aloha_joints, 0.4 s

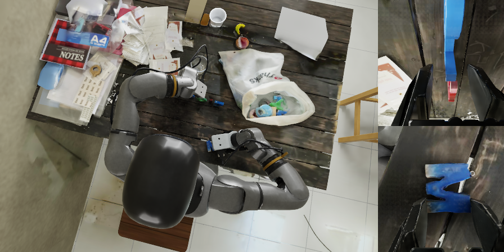R joints -22 -73 47 -27 9 6 61, 141 -119 12, -20 44 -87, 92 39 -1, 42. L joints -98 25 -104 14 -31 66 -62, 299 85 38, -1 26 -96, -100 0 1, 33. Camera 60 -26 800, 15 4 -99, 26 -97 0
[-1.715, 0.428, -1.820, 0.242, -0.544, 1.153, -1.083, 0.40, -0.392, -1.280, 0.816, -0.473, 0.157, 0.112, 1.067, 0.51]

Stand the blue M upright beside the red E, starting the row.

[-1.848, 0.504, -1.806, 0.170, -0.576, 1.152, -1.183, 0.40, -0.423, -1.371, 0.743, -0.579, 0.242, 0.166, 1.090, 0.00]
